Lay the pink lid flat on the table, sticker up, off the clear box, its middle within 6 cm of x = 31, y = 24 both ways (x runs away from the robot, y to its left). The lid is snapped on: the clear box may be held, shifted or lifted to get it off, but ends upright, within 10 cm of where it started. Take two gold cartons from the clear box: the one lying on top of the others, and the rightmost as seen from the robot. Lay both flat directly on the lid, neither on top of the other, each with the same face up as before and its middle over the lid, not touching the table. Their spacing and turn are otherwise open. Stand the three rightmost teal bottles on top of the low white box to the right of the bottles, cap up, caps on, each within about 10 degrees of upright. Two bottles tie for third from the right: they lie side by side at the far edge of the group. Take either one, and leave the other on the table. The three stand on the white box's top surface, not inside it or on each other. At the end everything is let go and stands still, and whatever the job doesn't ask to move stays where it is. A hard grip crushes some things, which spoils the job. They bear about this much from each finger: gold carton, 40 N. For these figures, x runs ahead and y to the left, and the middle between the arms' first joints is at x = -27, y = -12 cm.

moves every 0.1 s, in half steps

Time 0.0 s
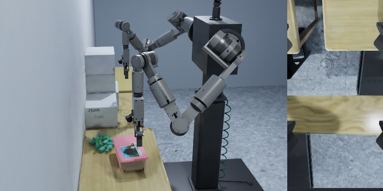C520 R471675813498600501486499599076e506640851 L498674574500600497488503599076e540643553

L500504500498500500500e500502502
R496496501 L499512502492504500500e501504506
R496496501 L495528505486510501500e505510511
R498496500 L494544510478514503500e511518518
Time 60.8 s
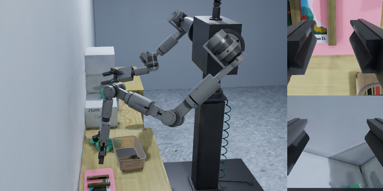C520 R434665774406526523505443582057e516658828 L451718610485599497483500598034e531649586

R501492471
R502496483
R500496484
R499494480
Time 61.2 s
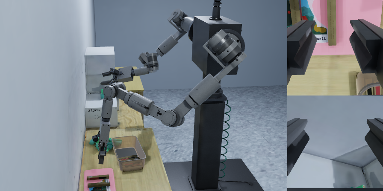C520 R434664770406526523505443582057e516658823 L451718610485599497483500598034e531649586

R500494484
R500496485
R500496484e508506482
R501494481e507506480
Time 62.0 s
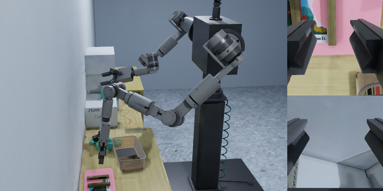C520 R434663764406526523504443582057e516659817 L451718610485599497483500598034e531649586

R499496488
R500496490
R500498492
R500498494
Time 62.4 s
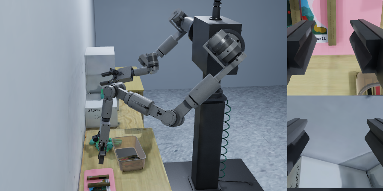C520 R434662762406526523504443582057e515659814 L451718610485599497483500598034e531649586

R500498494
R500498492
R500498494
R500498494
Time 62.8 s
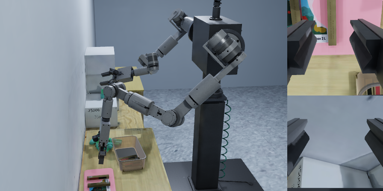C520 R434662761406526523505443582057e515659813 L451718610485599497483500598034e531649586

R500498494
R501498496
R499498496
R499498496
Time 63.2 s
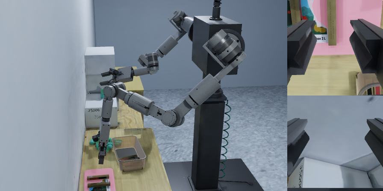C520 R434661760406526523505443582057e515659812 L451718610485599497483500598034e531649586

R501498496
R501500496
R499500496
R499498496
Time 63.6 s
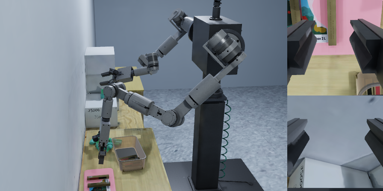C520 R434661759406526523505443582057e515659811 L451718610485599497483500598034e531649586

R500498494
R500498494
R499498496
Re510506498
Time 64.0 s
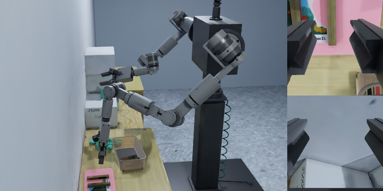C520 R434661758406525523505443582057e515658810 L451718610485599497483500598034e531649586

Re510506498
hold
hold
hold
R498504499502500500500e502502500
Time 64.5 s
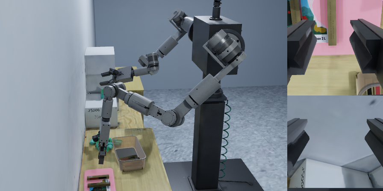C520 R434661758406525523505442582057e516659810 L451718610485599497483500598034e531649586

R493512496507498496500e499500496
R485522491514496490500e496496491
R476534487521496484500e492494485
R471544483526494479500e491492480
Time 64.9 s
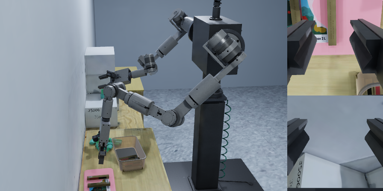C520 R430667757408530524497432573057e515658808 L451718610485599497483500598034e531649586

R466554480529490474500e488490478
R464564480530488470500e486488479
R466572478531486467500e485486473
R467580475532484463500e484484469
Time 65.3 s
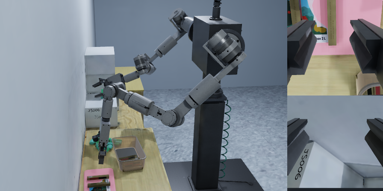C520 R423681752414545525473420554057e512655803 L451718610485599497483500598034e531649586

R471586476533482459500e483482467
R479590474531478457500e483480465
R486592470526476456500e485480467
R494592468522474455500e485478465
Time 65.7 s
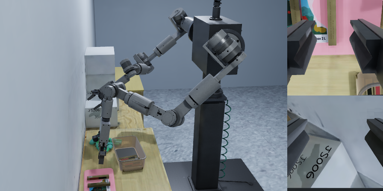C520 R419701747428565524441424528057e508651796 L451718610485599497483500598034e531649586

R503590464517472454500e485476465
R511586462514472455500e484476463
R518580458510470456500e484474463
R526574454506470457500e485474467
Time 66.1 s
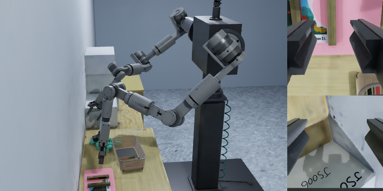C520 R422719740449584518415447504057e505646789 L451718610485599497483500598034e531649586

R531566453500470461500e488474468
R535556450496472466500e491478471
R537548450494474468500e491478473
R537540450493476473500e491476473
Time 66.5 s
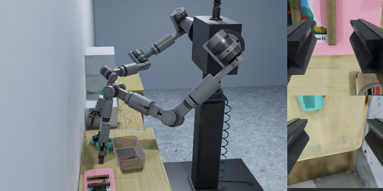C520 R429731730469595508406470485057e503641782 L451718610485599497483500598034e531649586

R533532452490480478500e492480477
R531524457489482480500e495484481
R528518462490484484500e496484483
R523514469493488487500e496486484
